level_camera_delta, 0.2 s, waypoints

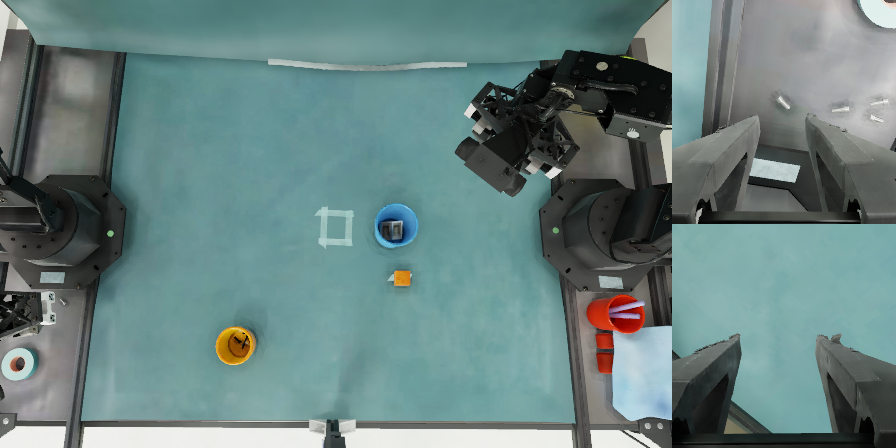R 260 633 251, 1 100 -2, -76 2 65, 40. L -467 695 -1, -1 100 -1, -98 -2 -20, 25. Camera 788, 1 98 21, 100 -1 0

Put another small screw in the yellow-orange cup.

R500500500500500500501 L437521517503527499501
